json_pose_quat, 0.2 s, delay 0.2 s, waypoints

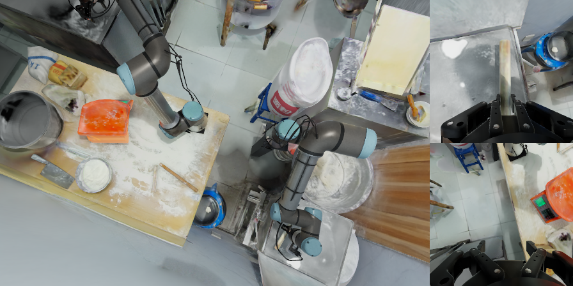R -326 -801 439, 0 0 -100, 92 -39 0, 88. L 540 387 120, -1 0 -100, -38 -92 0, 24. Camera 350 -71 1379, -16 -3 -99, -20 98 0
{"right": {"position": [-0.326, -0.801, 0.439], "rotation": [0.002, -0.834, -0.551, -0.001], "gripper": 0.088}, "left": {"position": [0.540, 0.387, 0.120], "rotation": [0.000, -0.981, 0.195, 0.005], "gripper": 0.024}}

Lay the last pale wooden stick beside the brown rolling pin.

{"right": {"position": [-0.326, -0.801, 0.438], "rotation": [0.000, -0.833, -0.553, -0.001]}, "left": {"position": [0.546, 0.378, 0.120], "rotation": [0.004, -0.981, 0.195, 0.005], "gripper": 0.000}}
